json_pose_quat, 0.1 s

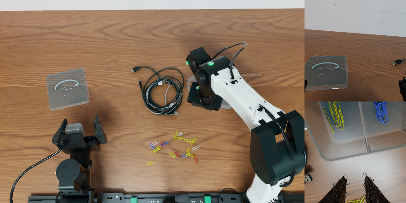R 321 -109 73, -3 -1 -100, -32 -95 2, 14. L 240 270 166, 99 11 -13, 12 -99 2, 86. Camera 41 30 897, 34 3 -94, 1 -100 -3
{"right": {"position": [0.321, -0.109, 0.073], "rotation": [0.007, 0.987, -0.160, -0.012], "gripper": 0.014}, "left": {"position": [0.240, 0.270, 0.166], "rotation": [0.029, -0.750, -0.051, -0.659], "gripper": 0.086}}

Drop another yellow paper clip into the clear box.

{"right": {"position": [0.281, -0.100, 0.075], "rotation": [0.000, 0.975, -0.221, -0.001], "gripper": 0.018}}
